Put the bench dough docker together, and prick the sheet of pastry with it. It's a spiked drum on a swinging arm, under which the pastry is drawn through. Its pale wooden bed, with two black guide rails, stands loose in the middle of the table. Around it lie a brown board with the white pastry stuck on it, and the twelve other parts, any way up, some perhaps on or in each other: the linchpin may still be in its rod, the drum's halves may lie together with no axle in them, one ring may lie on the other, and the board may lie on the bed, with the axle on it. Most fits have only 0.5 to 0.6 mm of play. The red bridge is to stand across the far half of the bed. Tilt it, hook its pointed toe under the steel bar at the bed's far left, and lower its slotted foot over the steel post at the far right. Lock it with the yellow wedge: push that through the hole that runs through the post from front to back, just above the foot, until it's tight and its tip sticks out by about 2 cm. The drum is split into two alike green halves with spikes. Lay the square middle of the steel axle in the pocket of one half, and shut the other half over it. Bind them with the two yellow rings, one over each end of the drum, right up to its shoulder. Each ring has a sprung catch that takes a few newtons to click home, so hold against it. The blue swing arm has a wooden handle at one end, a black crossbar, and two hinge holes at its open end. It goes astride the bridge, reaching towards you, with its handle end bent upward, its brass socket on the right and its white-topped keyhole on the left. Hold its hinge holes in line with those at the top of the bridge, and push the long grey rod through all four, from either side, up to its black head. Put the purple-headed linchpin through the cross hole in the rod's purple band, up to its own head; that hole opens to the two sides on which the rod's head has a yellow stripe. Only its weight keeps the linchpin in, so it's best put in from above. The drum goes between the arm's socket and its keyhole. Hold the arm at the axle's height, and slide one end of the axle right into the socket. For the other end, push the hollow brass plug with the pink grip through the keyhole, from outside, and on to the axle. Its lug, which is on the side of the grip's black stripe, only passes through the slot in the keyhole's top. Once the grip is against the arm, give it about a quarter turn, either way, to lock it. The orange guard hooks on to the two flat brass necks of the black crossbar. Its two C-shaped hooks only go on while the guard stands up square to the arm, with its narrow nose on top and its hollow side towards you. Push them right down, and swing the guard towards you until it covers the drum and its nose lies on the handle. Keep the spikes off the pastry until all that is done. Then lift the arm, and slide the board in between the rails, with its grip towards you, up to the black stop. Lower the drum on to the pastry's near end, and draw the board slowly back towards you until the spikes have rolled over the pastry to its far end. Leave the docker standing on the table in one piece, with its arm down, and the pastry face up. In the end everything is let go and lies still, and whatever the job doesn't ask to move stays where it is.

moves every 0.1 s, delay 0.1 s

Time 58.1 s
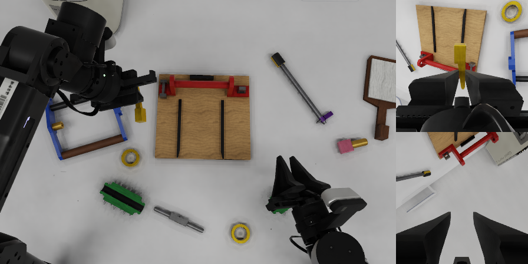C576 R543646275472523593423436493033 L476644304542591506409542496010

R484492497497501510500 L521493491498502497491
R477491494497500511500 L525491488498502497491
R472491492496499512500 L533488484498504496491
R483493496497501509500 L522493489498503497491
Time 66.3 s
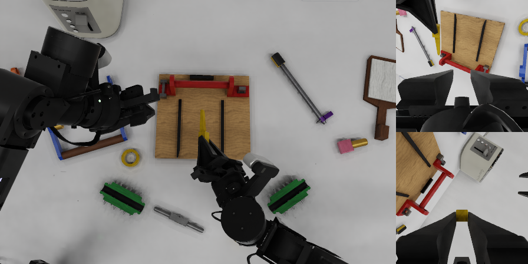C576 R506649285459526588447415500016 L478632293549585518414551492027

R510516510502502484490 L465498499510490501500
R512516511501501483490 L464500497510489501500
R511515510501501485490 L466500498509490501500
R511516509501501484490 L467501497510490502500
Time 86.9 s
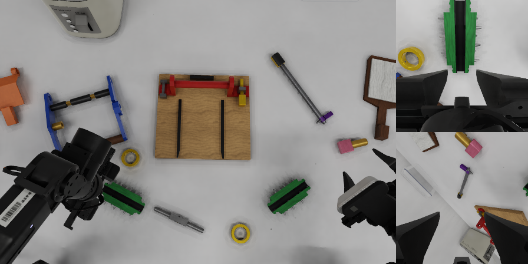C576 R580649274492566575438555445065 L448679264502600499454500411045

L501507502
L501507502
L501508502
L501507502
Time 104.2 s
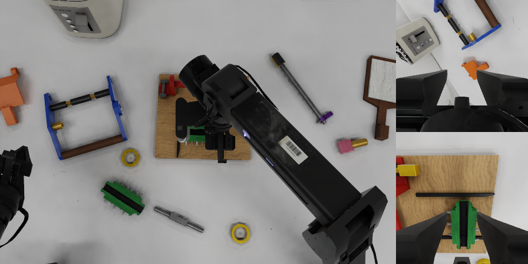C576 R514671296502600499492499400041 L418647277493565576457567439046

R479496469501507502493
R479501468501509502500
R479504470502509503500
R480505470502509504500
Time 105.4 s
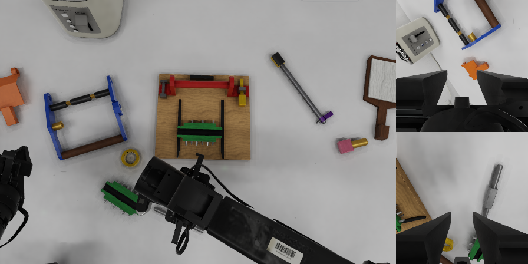C576 R496672259491599504465501406032 L418647277493565576457567439046

R495503483500506503500
R496503487500505503500
R497503492500503502500
R498502493500502502500
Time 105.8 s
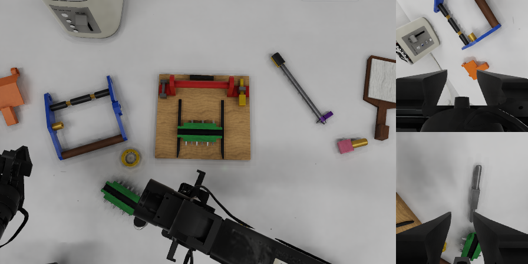C576 R494674252488599505459499409032 L418647277493565576457567439046

R498502493500502502500
R498502493
R498502493500502502500
R499502493
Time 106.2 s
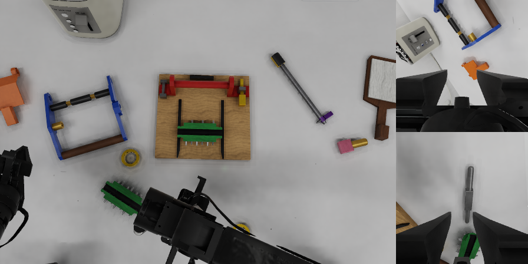C576 R494674249486599505457498410032 L418647277493565576457567439046

R498501494500502501500
R498501497
hold
hold
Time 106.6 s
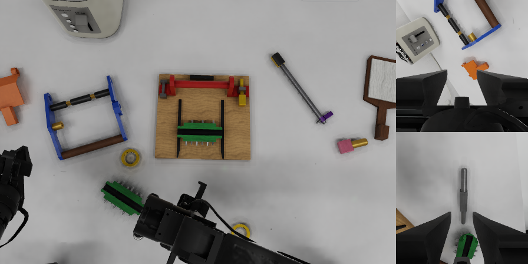C576 R494674247485599504456498410032 L418647277493565576457567439046

hold
R499508501
R497514501
R496517502
R496516502
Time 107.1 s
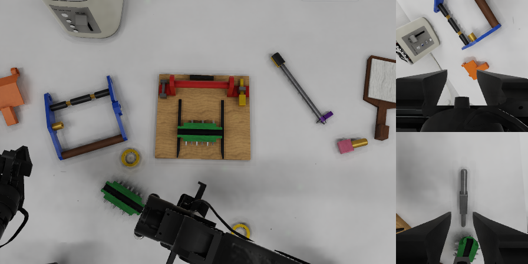C576 R493677247485599505455497410032 L418647277493565576457567439046

R497514502
R498511502
R498510501
R498509501
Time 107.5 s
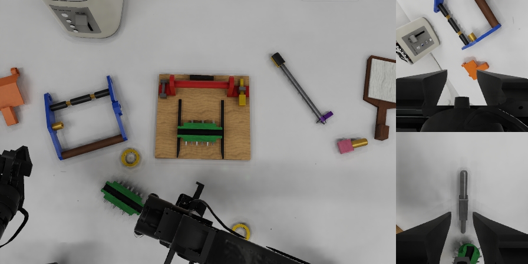C576 R493682247485599505455497410032 L418647277493565576457567439046

R498510502
R499510501
R499508501
R499505501
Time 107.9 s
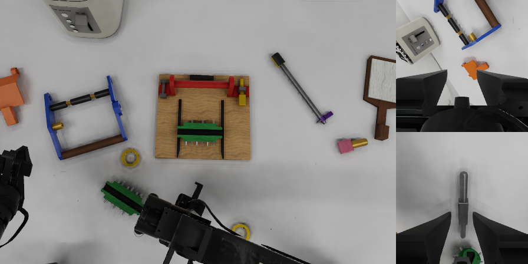C576 R492685248485599505455497410032 L418647277493565576457567439046

R500503501
R500502501
R501502501
R501502501
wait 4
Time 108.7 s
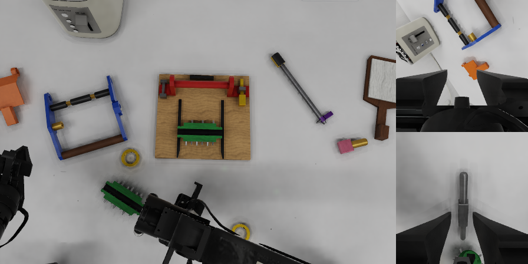C576 R492686248485599505455497410032 L418647277493565576457567439046

R500500500500500500469
R500500500500500500469
R500500500500500500484
R500500500500500500487
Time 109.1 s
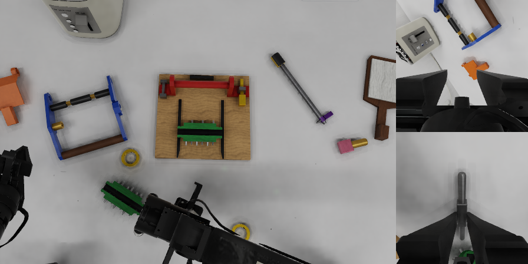C576 R492686248485599505456497410014 L418647277493565576457567439046

R500500500500500500487
R500500500500500500487
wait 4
R500495500
R500490500
R500480501
R499472503
R500472516502496502490
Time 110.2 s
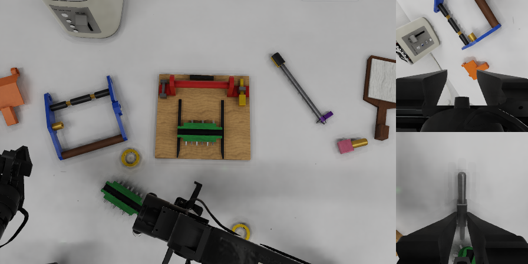C576 R492682248486599504456497410014 L418647277493565576457567439046

R501477528502493503490
R501485524502494502490
R501489524502492502490
R503492528502491502490
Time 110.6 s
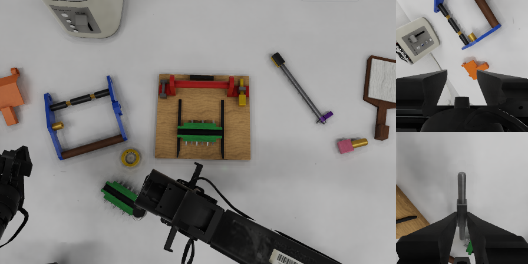C576 R492675257482598506461499408014 L418647277493565576457567439046

R503490536503491503490
R501492525503493502490
R503493523503492502490
R505492527503491503490
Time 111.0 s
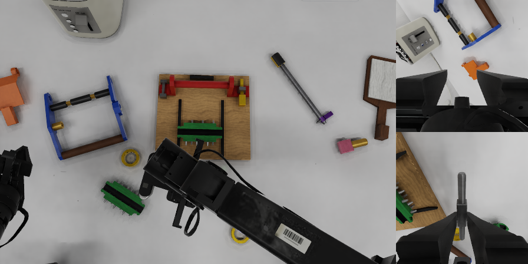C576 R494673268480598508469501405014 L418647277493565576457567439046

R507490536504491504490
R503492525503493503490
R503492523504492503490
R506491526504491503490
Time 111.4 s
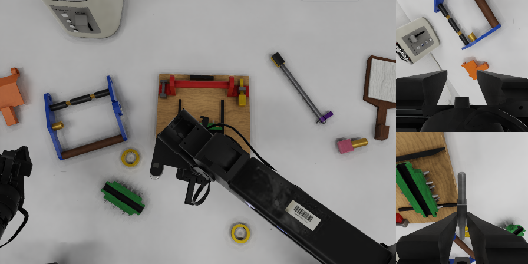C576 R497671280477597510477505403014 L418647277493565576457567439046

R509490533505492503490
R507492525504494502490
R505495518504494502490
R504496516503493503490
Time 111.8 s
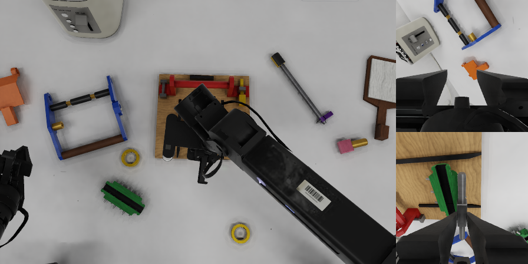C576 R502669290475596513484510402014 L418647277493565576457567439046

R504496517503494503490
R504496516503496502490
R500496509502497502490
R497500504501497502490
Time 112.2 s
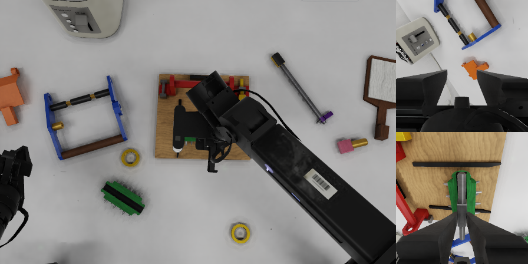C576 R505669296474595515489513401014 L418647277493565576457567439046

R496503502501498503490
R496505502501499503490
R497504502
R496500502
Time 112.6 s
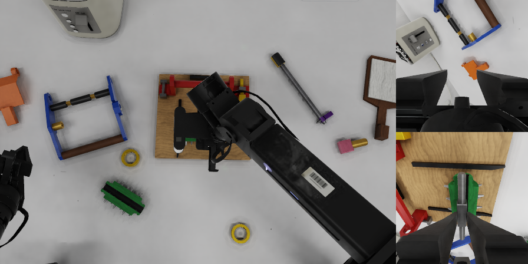C576 R505671296473595516491514401014 L418647277493565576457567439046

R496501501
R496504500
R497502500
R497499500
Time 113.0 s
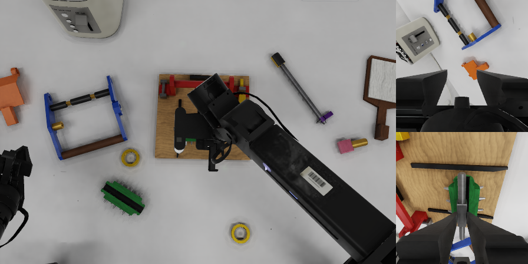C576 R505673297473595516491514401014 L418647277493565576457567439046

R496498500
R496498500
R497497500
R497497500
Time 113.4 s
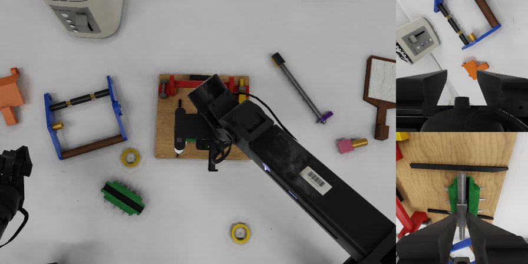C576 R504673297473595516491514401014 L418647277493565576457567439046

R497498500
R498498500
R499498500
hold
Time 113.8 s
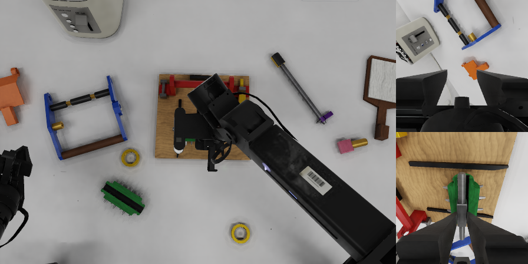C576 R504673296472595516491514401014 L418647277493565576457567439046

hold
R500500500500500500509
R499502500
R500503500
R500504500
R500506499499500501500
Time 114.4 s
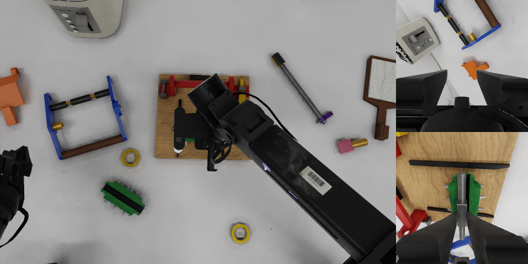C576 R504673297471594516491514401014 L418647277493565576457567439046

R500506500
R501504499
R502503498
R503503496
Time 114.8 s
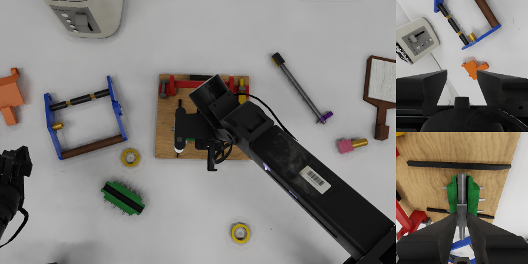C576 R503674297470594516491514401014 L418647277493565576457567439046

R504503495
R505503495
R504502496
R503502498
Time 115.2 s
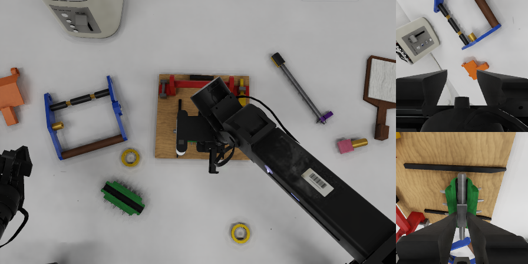C576 R504674295470594515491513401014 L418647277493565576457567439046

R502502499
R502502499
R502502499
R503502499
R502502499
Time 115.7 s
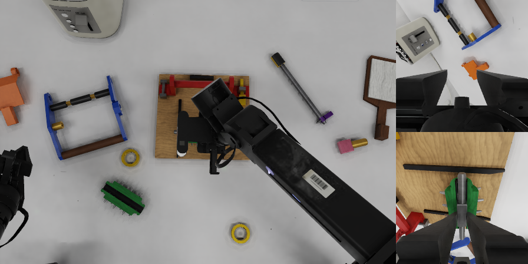C576 R505674295470594515491513401014 L418647277493565576457567439046

R502502500498499499500
R502502501495499498500
R501503500493499498500
R501504499493499498500
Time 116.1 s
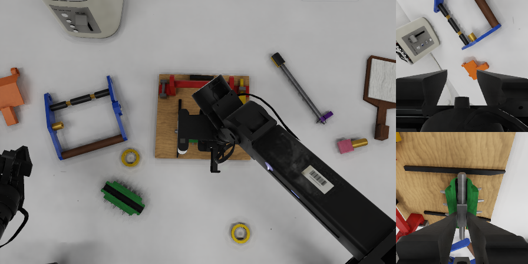C576 R505674296471595513492511401014 L418647277493565576457567439046

R500503498493499498500
R500503498492499498500
R500504498493499497500
R500504498495499497500
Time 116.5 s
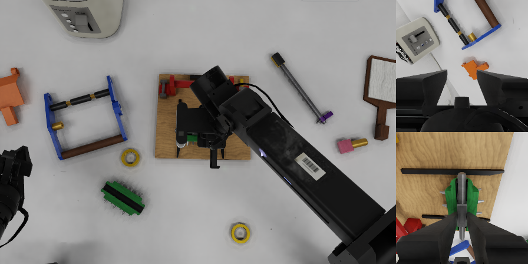C576 R505675296473596505492503400014 L418647277493565576457567439046

R500503498496499497500
R501503499496499497500
R501503499496499497500
R501504499496499497500
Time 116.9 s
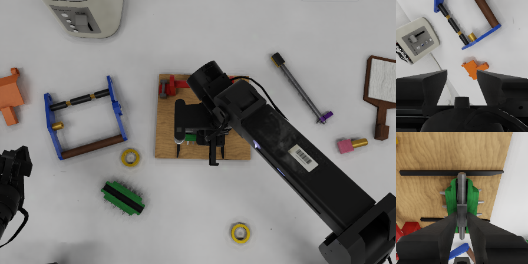C576 R505676297476597501493499400014 L418647277493565576457567439046

R501503498497500498500
R501503498
R500503499
R500503499
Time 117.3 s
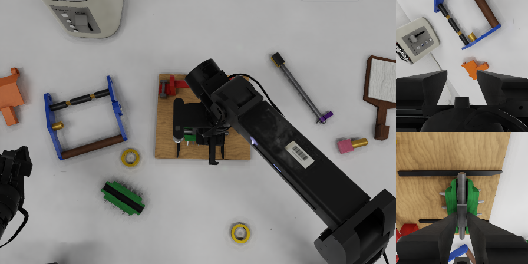C576 R505676297477597499493497400014 L418647277493565576457567439046

R501502499
R501502500
hold
hold
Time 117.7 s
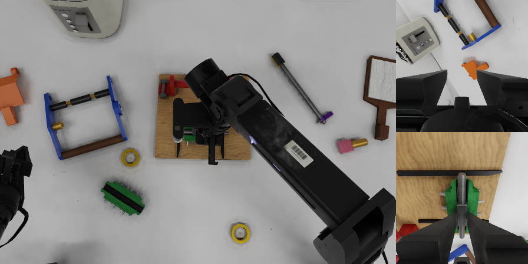C576 R505676297477597498493496400014 L418647277493565576457567439046

hold
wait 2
R501501500500500499514
R501501500500500499508
hold
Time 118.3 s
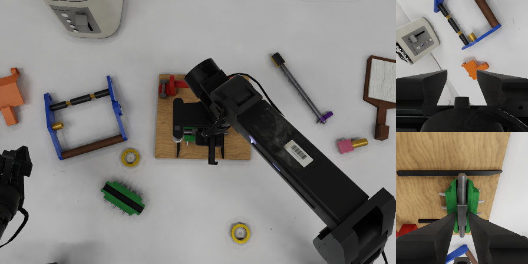C576 R505676297477597498493496400021 L418647277493565576457567439046

hold
hold
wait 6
R501495500 L501500502500502502500
R503490500 L502499504500505504500
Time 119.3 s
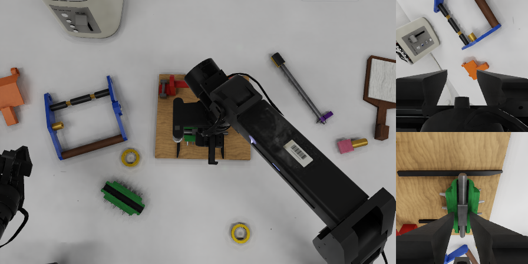C576 R505676297478597498493496400023 L418647277493565576456567439046

R504480499 L504498507501510508500
R502469498 L506496509502514512500
R489473492504503504524 L508496511503517514500
R478481485507506505524 L508497511503518514500
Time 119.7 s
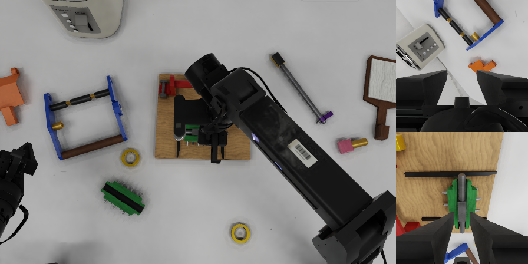C576 R507671296481598498492496400028 L420646279496563577443562446046

R468491480508508507513 L507497510502516512500
R465496479509509509500 L506496509502513511500
R465497480509511510500 L505496508503511510500
R475493490507508509500 L504496505503508507500
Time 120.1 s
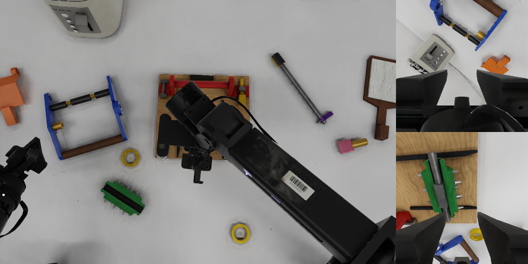C576 R498671288478597508484505401046 L422645282501562579426553459045

R477493488506508510500 L504497505502508507500
R476494481506509512500 L505498506502510508500
R469494475507509514500 L506497507503511509500
R469493473506510516500 L506496508504512510500
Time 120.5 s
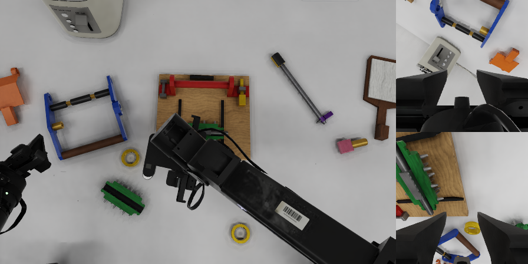C576 R491674280472594518474511404046 L424645284503560580417546469045

R473492473506511517500 L507497508503513511500
R477491475505510516500 L506497507503512510500
R478489474503509518500 L507496507504512510500
R480489471502510519500 L507496508505512511500
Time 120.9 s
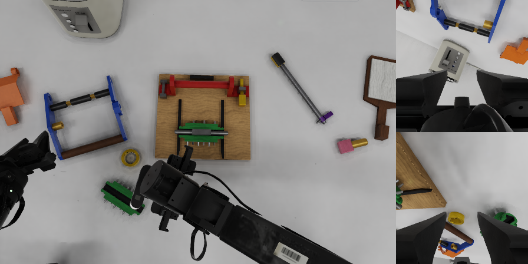C576 R484676268462589527463512408046 L426644286507558581408536483045

R482488475502508518500 L506497506504511510500
R484488474501508519500 L507497506504512511500
R487488470500508521500 L508496508504513512500
R489487478499507517500 L506497506504510509500
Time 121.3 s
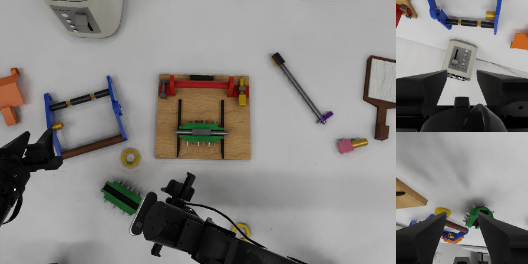C576 R481677256451581533453507412046 L428643288511555583403524497045

R489485485499505515500 L506496506505511510500
R492486489499505513500 L507495507505513513500
R493487492499503510500 L502499499502509513500
R493487497500501507500 L496503490498504511500
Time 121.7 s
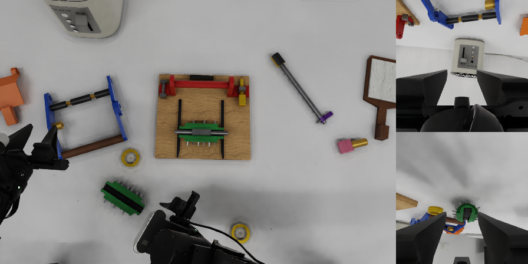C576 R480677250444575535447500415046 L430643290514553583401509511045

R494487500500500506500 L491506482494498508500
R494488500500500505500 L489508480493496505500
R494488500500500505500 L490507482493495503500
R494488500500500505500 L493506486494496502500
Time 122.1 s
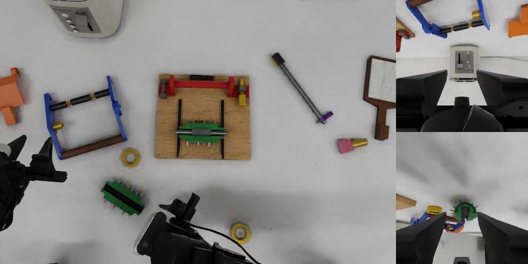C576 R479676249443574536446499416046 L427644284507559580400500509045

R495490500500500504500 L494505488495496501500
R497494500 L496503493497498501500
R498497499 L497502494498498501500
R499498499 L497501494498498501500
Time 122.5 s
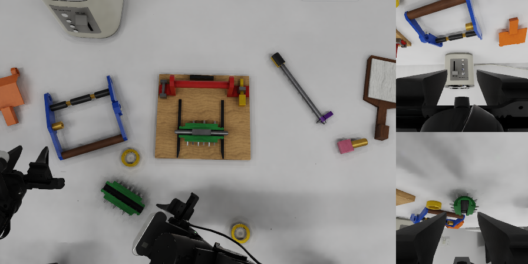C576 R478674250441572536446498416046 L425646280503564577400499505045

L497501493
L498502493498498500500
L498502493498498500500
L498502495
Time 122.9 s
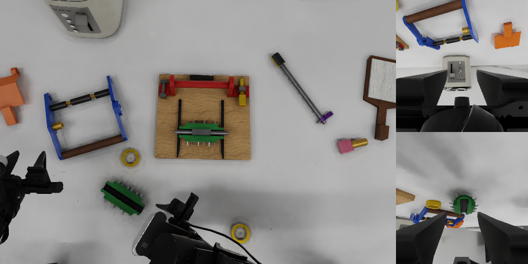C576 R478674249440572536446497416046 L424647278500565576400497502045

L499500497
hold
hold
hold
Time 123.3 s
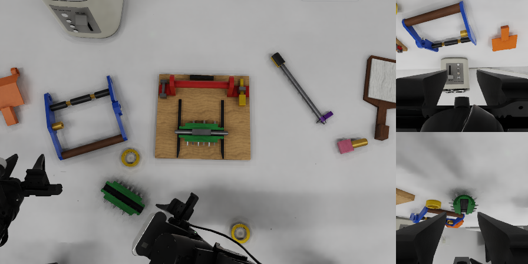C576 R478674249440572536446497416046 L423647277499566575400497501045

hold
hold
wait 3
R496506503
R492510505
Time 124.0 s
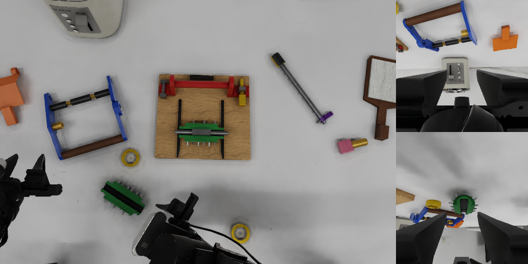C576 R478674249440572536446497416046 L423647277499566575400497501045

R489513507
R490511506
R491508506
R493507505
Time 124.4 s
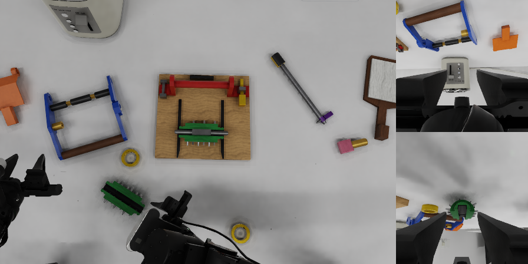C576 R474678251440572535446497416046 L423647277499566575400497501045

R494506505
R495506504
R495506504
R495507504
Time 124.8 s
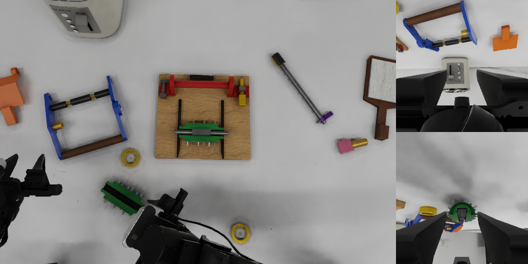C576 R472680252440572535446497416046 L423647277499566575400498501045

R496506504
R497504503
R499502502
R499501501
